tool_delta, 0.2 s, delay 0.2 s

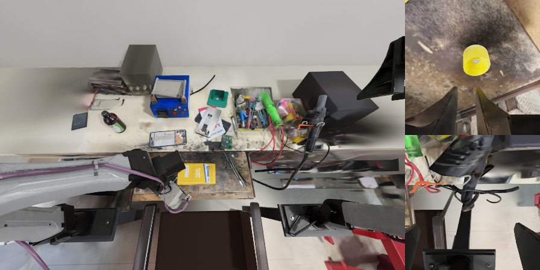R 433 245 235, -2 87 49, 100 2 1, 87. L -177 565 91, -1 100 -1, -61 -2 -80, 16. Camera 633, 1 89 45, 100 -1 0

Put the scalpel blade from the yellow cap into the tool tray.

L501501504500500502499
